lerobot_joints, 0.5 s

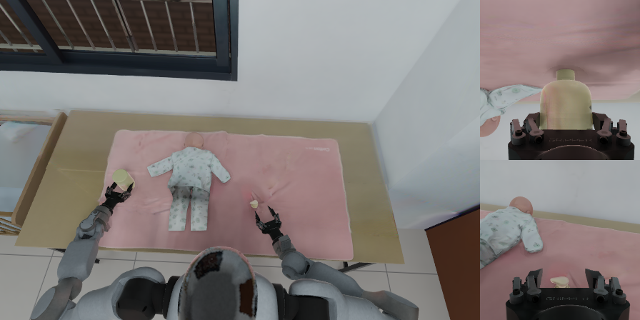R joints -70 26 -28 123 39 7 32, 388 -123 119, 85 40 -34, 43 -90 0, 62. L joints 96 -33 -34 -74 123 14 -20, 502 557 66, 93 -14 -34, 15 99 0, 71. Camera -15 -28 1333, 47 2 -88, 6 -100 2
{"right_j1.pos": -69.6, "right_j2.pos": 26.4, "right_j3.pos": -27.9, "right_j4.pos": 123.3, "right_j5.pos": 39.2, "right_j6.pos": 7.0, "right_j7.pos": 32.3, "right_grip.pos": 61, "left_j1.pos": 95.7, "left_j2.pos": -32.8, "left_j3.pos": -34.2, "left_j4.pos": -74.1, "left_j5.pos": 122.7, "left_j6.pos": 13.9, "left_j7.pos": -20.2, "left_grip.pos": 70}

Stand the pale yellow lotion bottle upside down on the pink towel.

{"right_j1.pos": -69.6, "right_j2.pos": 26.4, "right_j3.pos": -27.9, "right_j4.pos": 123.3, "right_j5.pos": 39.2, "right_j6.pos": 7.0, "right_j7.pos": 32.3, "right_grip.pos": 62, "left_j1.pos": 95.7, "left_j2.pos": -32.9, "left_j3.pos": -34.1, "left_j4.pos": -74.1, "left_j5.pos": 123.0, "left_j6.pos": 14.5, "left_j7.pos": -20.2, "left_grip.pos": 100}
